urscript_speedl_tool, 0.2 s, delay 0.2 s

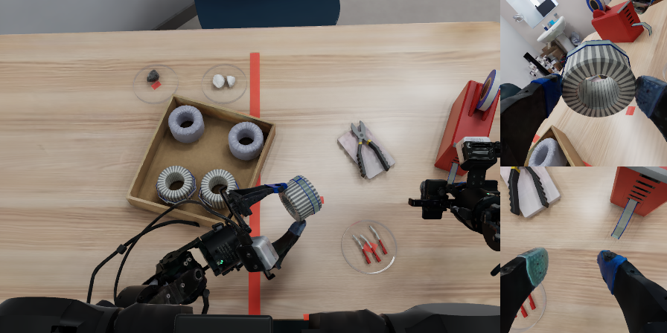R 285 771 286, -14 81 57, 99 14 5, 42. L 43 730 245, 83 2 55, 43 61 -67, 62. Camera 865, -3 92 39, 100 3 0

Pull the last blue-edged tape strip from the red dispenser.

speedl(in_tool([0.008, 0.053, 0.041, -0.30, -0.09, 0.24]), a=5) # right
rq_move(160) # right
speedl(in_tool([-0.004, 0.000, -0.003, -0.01, -0.03, 0.00]), a=5) # left
rq_move(128) # left
